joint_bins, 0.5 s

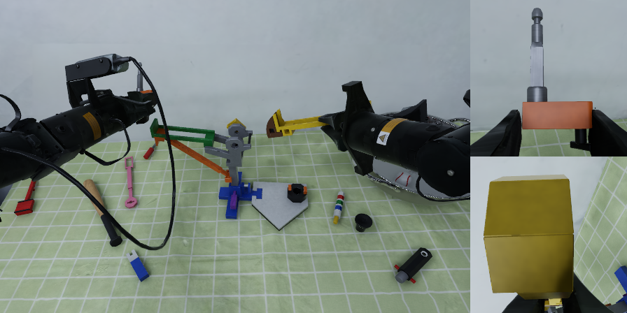R joints 23 84 -49 -2 -4 88, 405 -129 227, 83 36 -43, -37 -23 -90, 9. L joints -2 91 -56 53 -23 -62, 475 206 251, 89 -33 -30, -26 -93 25, 40. Camera 13 14 547, 71 4 -70, 0 -100 -7

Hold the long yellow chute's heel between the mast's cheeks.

140 142 120 92 100 148 0 121 121 150 141 94 120 0
